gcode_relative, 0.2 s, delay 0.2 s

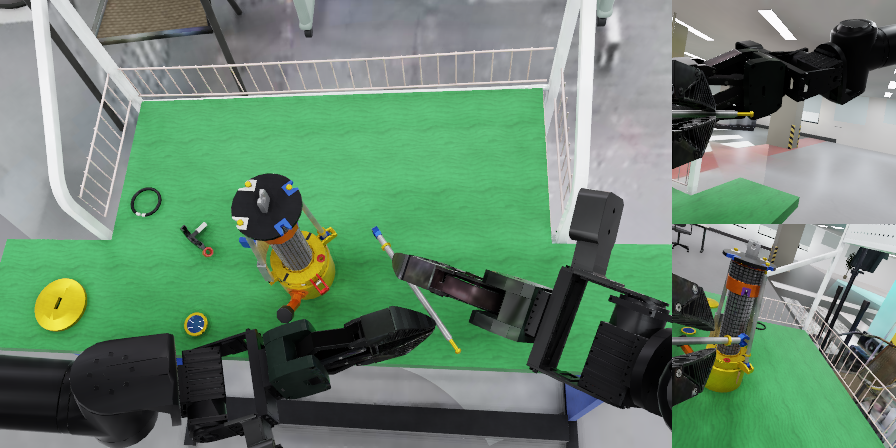R 402 -137 185, 42 82 -39, 19 -50 -84, 19. L 332 -166 192, 34 -94 2, -14 -7 -99, 7. Camera 160 -200 874, 38 19 -91, 10 -98 -16

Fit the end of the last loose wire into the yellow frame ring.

T1 G91 G1 X0.4 Y0.7 Z-0.1 A0.0 B0.0 C0.0 S19.7
T2 G91 G1 X0.0 Y0.0 Z0.0 A0.0 B0.0 C0.0 S0.0
